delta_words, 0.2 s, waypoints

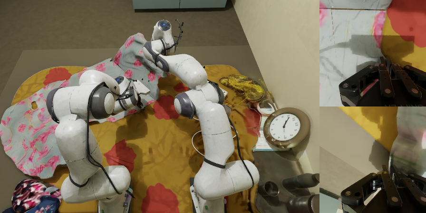R -40 895 952, -18 91 38, -74 14 -66, 10. L -117 1082 621, 29 95 6, 63 -15 -76, 9. Camera 1099, 0 86 50, 100 0 0

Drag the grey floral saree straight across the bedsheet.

R right 16 down 4 near 7 cw 2 close 9 L left 3 up 9 near 8 cw 2 close 9
